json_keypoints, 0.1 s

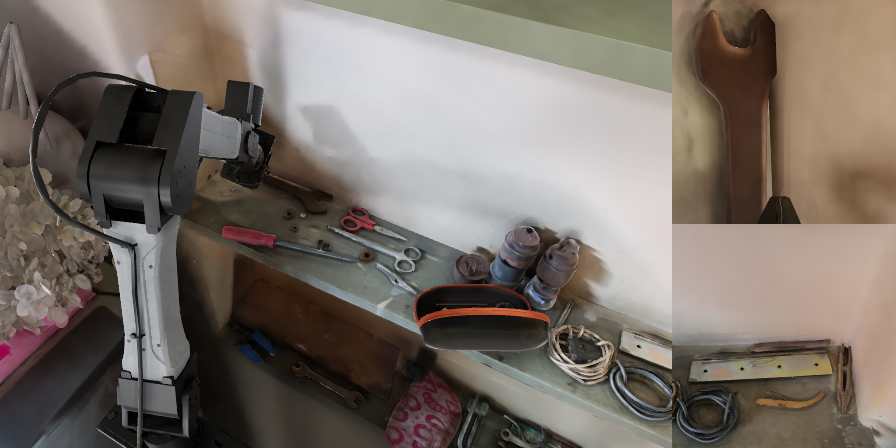R 276 -352 761, 84 2 -54, 0 -100 -2, 98. L 465 500 509, 59 33 -74, 79 0 62, 0. Camera -118 8 1149, 60 32 -74, 48 -88 1
{"right": {"points": [174.7, -354.3, 825.8, 275.6, -293.4, 762.5, 276.1, -411.5, 760.1]}, "left": {"points": [394.4, 460.9, 598.0, 472.5, 500.2, 515.2, 456.7, 500.2, 502.8]}}

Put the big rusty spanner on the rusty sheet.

{"right": {"points": [174.6, -354.2, 825.8, 275.5, -293.3, 762.5, 276.1, -411.4, 760.1]}, "left": {"points": [395.2, 461.6, 599.0, 474.3, 501.1, 517.3, 458.7, 501.2, 504.7]}}
